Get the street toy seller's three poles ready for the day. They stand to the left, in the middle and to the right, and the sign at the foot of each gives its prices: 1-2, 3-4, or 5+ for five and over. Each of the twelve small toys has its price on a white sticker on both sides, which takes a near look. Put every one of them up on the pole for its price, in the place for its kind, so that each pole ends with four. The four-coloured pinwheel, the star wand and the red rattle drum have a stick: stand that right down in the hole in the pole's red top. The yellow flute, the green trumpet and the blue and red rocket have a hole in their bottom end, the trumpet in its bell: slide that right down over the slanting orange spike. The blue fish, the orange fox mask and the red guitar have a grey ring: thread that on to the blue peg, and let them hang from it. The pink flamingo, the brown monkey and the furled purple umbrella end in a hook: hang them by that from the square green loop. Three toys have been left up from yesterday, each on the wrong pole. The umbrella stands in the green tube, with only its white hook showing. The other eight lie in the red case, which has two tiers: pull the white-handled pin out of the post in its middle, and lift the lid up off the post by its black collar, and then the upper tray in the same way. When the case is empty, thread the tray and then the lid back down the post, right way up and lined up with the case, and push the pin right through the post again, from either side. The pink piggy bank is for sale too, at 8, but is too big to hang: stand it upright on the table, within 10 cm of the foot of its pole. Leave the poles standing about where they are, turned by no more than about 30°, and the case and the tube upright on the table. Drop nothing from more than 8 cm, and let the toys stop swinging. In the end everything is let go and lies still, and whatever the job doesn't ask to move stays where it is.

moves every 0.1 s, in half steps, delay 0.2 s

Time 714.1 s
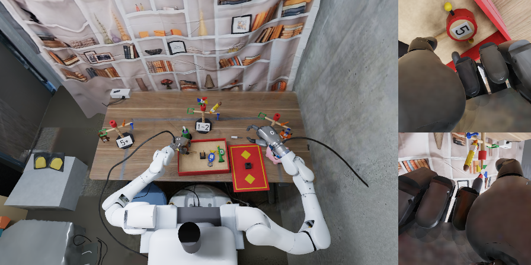C561 R561773395434564540500553415032e613758265 L476833401525597496501504600032e391783302

L503524495498500499500
L505518496
L505516496
L505518496
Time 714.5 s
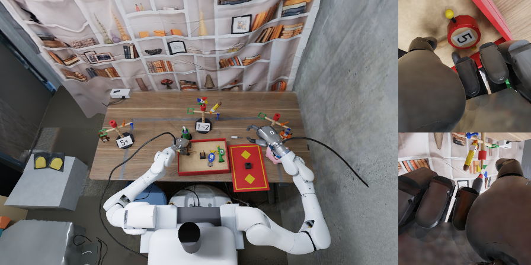C561 R561773395434564540500553415032e613758265 L477838401525597496501504600032e392784302

L502514497
L504510500500500500483
L507508504500500500483
L505506503500500500480
